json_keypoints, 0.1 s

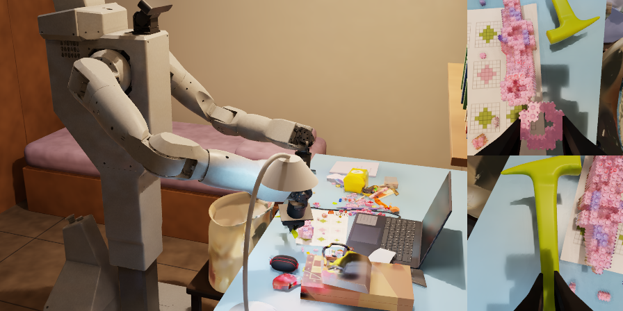R 641 -106 70, -19 43 -88, 91 41 0, 9. L 623 97 101, 4 -53 -85, -100 -8 1, 35. Base. Camera 944 -1680 905, -29 89 -34, 95 31 0
{"right": {"points": [663.4, -156.8, 176.4, 627.4, -111.6, 70.2, 654.2, -99.6, 70.3]}, "left": {"points": [618.6, 161.1, 203.0, 595.5, 95.1, 101.7, 650.5, 99.7, 101.2]}, "base": [0.0, 0.0, 0.000]}

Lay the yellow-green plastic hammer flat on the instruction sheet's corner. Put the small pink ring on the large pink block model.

{"right": {"points": [670.9, -155.7, 176.0, 638.0, -109.0, 69.8, 658.7, -99.4, 70.1]}, "left": {"points": [620.7, 157.4, 201.1, 600.1, 91.8, 99.6, 649.9, 96.0, 99.1]}}
